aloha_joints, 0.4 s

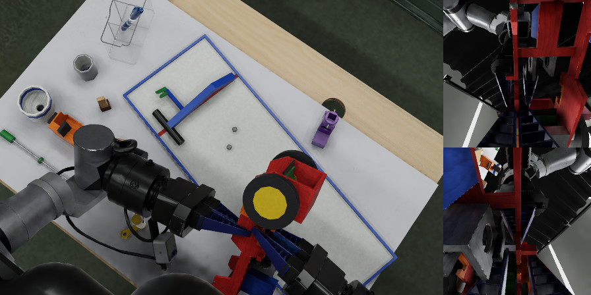R joints -14 -30 34 -72 -140 65 19, 271 17 228, 6 100 4, -60 1 80, 29. L joints -2 21 -13 -70 128 81 -20, 255 32 217, 16 -98 12, 60 -1 -80, 5. Camera 146 -2 1197, 19 14 -97, 59 -81 0
[-0.043, 0.366, -0.227, -1.213, 2.235, 1.410, -0.348, 0.05, -0.247, -0.519, 0.599, -1.265, -2.450, 1.141, 0.325, 0.28]

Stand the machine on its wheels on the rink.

[-0.042, 0.366, -0.227, -1.213, 2.235, 1.409, -0.348, 0.00, -0.250, -0.513, 0.601, -1.263, -2.449, 1.138, 0.326, 0.00]
